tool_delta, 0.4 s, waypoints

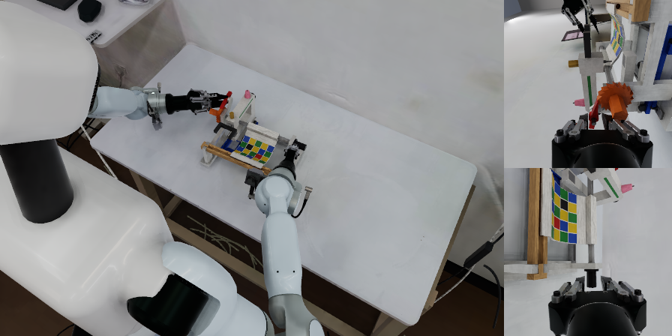R 107 1048 750, 24 50 83, 23 -86 45, 31. L -107 1039 948, 100 -5 4, 4 100 7, 27. Camera 1183, -2 84 55, 100 2 0

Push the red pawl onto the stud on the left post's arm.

R500500500500500500501 L499498492500500500501
